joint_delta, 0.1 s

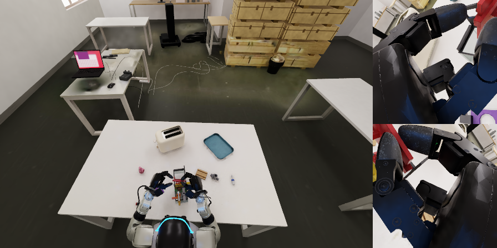R joints -4 -19 18 -40 -12 40 6, 283 -13 182, 19 90 -38, 89 0 45, 5, tips 7 81 127, 6 92 123, -40 44 61. L joints -1 28 -9 -36 -3 25 -5, 284 52 184, 11 -94 -32, -89 5 -45, 22, tips -2 -71 130, -2 -98 132, -41 -42 56. Camera -64 -54 1088, 67 3 -74, 4 -100 0

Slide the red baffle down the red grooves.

R501519525523487490475495t500500500i500500500 L500500500500500500500498t500499500i500501500
